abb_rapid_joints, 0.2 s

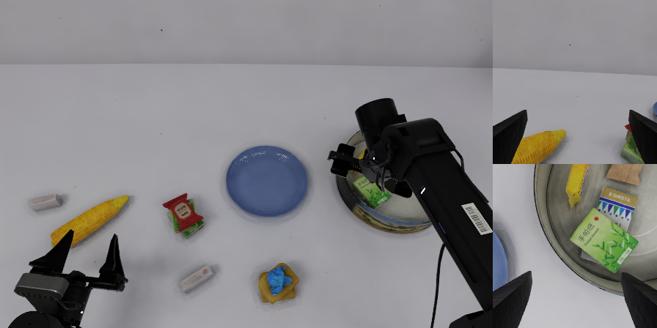R joints 14 101 96 -68 10 33, 382 -237 140, 32 -9 -94, -34 -94 -2, 72. L joints -1 1 1 0 6 -5, 239 284 142, 99 -11 1, -11 -99 9, 88. Camera 16 -1 788, 52 1 -86, 2 -100 0
T_ROB_R: MoveAbsJ [13.7,100.7,95.5,-67.8,10.2,32.8], vmax, fine, tool0;
T_ROB_R: g_MoveTo 72.2;
T_ROB_L: MoveAbsJ [-0.6,1.2,1.0,0.3,5.8,-4.9], vmax, fine, tool0;
T_ROB_L: g_MoveTo 87.8;

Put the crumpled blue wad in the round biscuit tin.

T_ROB_R: MoveAbsJ [18.2,98.6,94.1,-72.3,9.5,35.7], vmax, fine, tool0;
T_ROB_R: g_MoveTo 73.5;
